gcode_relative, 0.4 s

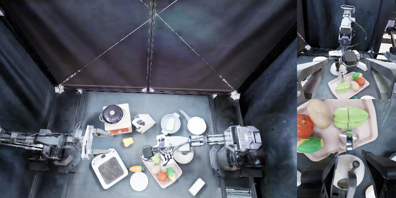R 5 -92 103, 0 1 -100, 96 28 0, 40. L 1 172 301, 0 -100 2, -100 0 9, 63. Camera -230 19 1229, 45 -2 -90, 2 -100 3

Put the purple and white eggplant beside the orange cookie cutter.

T1 G91 G1 X0.7 Y-0.6 Z-2.0 A-1.7 B0.1 C0.2 S39.4
